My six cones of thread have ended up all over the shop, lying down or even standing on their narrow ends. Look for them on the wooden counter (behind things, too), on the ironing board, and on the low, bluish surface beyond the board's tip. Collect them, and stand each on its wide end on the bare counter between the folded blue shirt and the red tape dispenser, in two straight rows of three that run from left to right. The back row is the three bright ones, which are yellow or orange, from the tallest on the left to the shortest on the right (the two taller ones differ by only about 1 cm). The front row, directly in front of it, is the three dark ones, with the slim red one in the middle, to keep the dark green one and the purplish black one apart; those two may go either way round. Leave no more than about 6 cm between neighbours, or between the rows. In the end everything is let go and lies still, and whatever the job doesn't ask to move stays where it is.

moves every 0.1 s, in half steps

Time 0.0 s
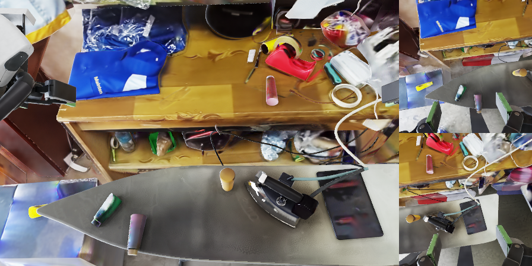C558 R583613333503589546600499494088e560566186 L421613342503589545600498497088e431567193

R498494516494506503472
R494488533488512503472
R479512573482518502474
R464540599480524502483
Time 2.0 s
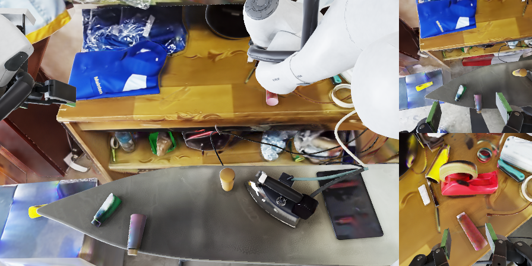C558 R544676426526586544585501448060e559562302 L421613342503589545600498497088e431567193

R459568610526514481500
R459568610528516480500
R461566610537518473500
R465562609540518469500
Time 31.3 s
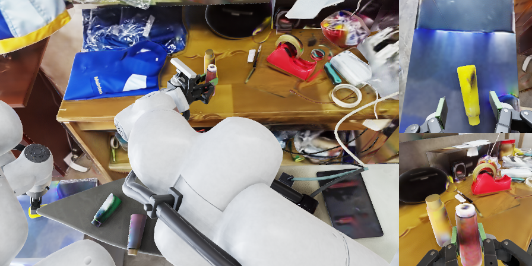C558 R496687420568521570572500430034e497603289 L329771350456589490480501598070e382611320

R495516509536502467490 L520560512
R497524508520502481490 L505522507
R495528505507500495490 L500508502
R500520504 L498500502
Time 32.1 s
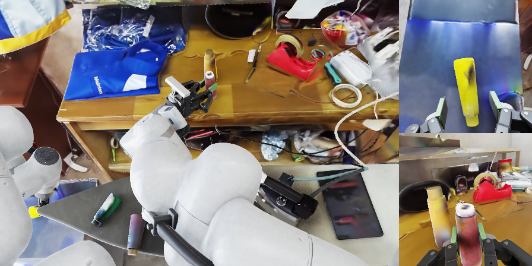C558 R496693421570502571571500430034e495620289 L330777351455589490480501598070e383617321

R500516502
R500516502
R500516500
R500516500
R500516500
R500516500
R500516500
R500510500498500502533
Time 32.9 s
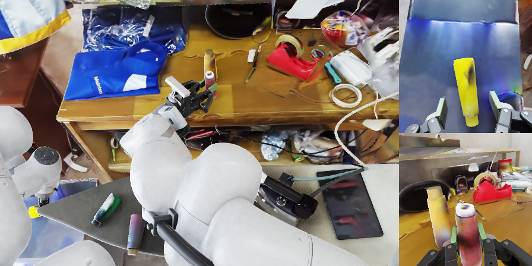C558 R496693421570502571571500430034e495620289 L330777352456589490479501598070e383617321

R500504500498500502533
R496502497496500502533
R495496493498500500525
R481500478498500500517
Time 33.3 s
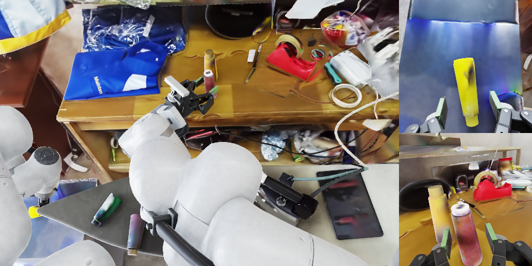C558 R494694420570504571571500430062e495619288 L330777352456589490479501598070e383617321

R472504467498500502508
R449508444491498507500
R433508428486496514500
R420512407473490526500
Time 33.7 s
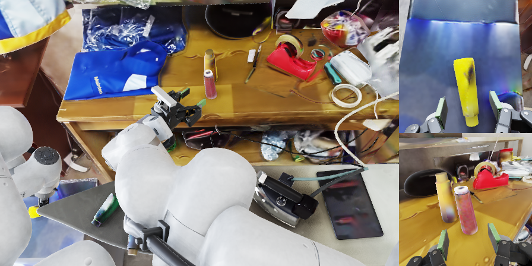C558 R481696408567516573573500432066e493612283 L330777352456589490479501598070e383617321

R417518397464488533500
R426524392456484538500
R432530392452484538500
R442544386450482536500
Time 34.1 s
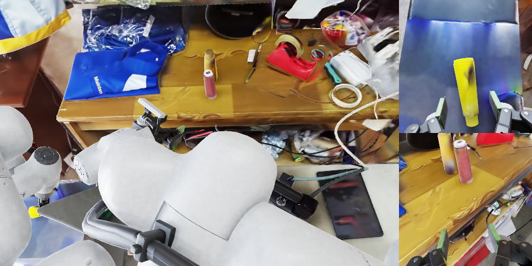C558 R464702385549555568581501441066e496589276 L330777352456589490479501598070e383617321

R446544386452482532500
R447546384455482528500
R447548380457480526500
R445546378460478521500
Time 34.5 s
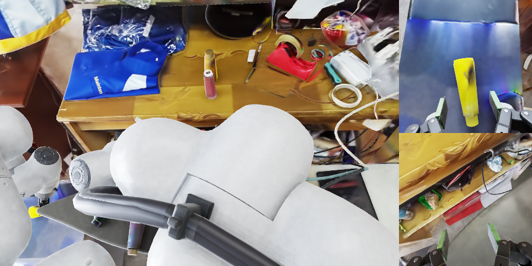C558 R452712360526582551589500454066e503577277 L330777352456589490479501598070e383617321

R445540382462476519500
R441534382466474514500
R441530380467470512500
R452526375465464508500
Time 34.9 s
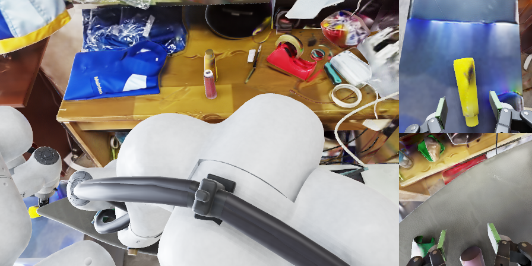C558 R439719334509594532597500474066e506574279 L330777352456589490479501598070e383617321

R460522372463458509500
R479512408474472505500
R492506436488488501500
R496502468
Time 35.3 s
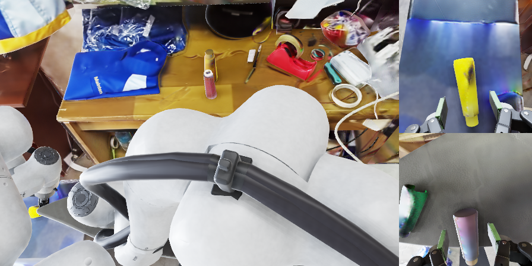C558 R435722317501598518600500491066e508573282 L330777352456589490479501598070e383617321

R498498486
R503496506
R500496504
R498496498
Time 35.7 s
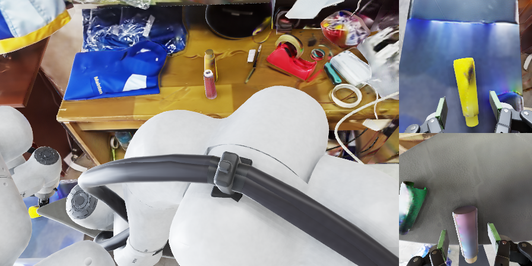C558 R435722316502598518600500491066e508573281 L330777352456589490479501598070e383617321

R498496498
hold
hold
hold
R499512490
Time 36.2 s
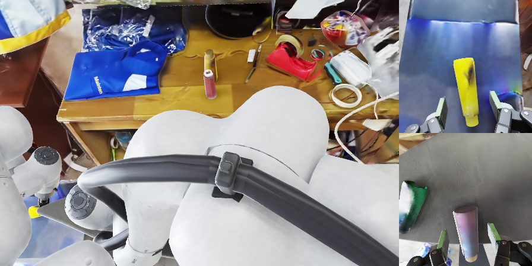C558 R435722316502598518600500491066e508573281 L330777352456589490479501598070e383617321

R498524482
R496544470502502502500
R494552467506502501500
R493544473
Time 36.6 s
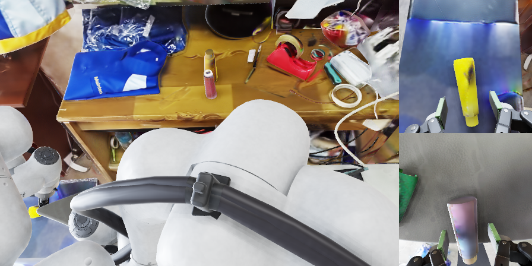C558 R435730309502598519600500490066e504577279 L330777352456589490479501598070e383617321

R492532481
R496516497
R500514500
R498506498
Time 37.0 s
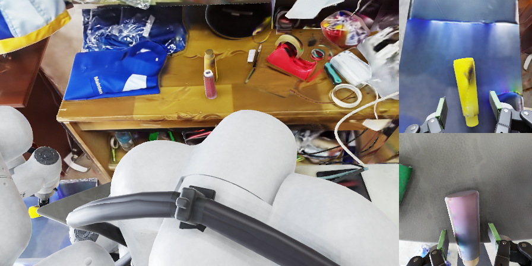C558 R435734308502598520599500490066e501580277 L330777352456589490479501598070e383617321

R496502500
hold
hold
hold
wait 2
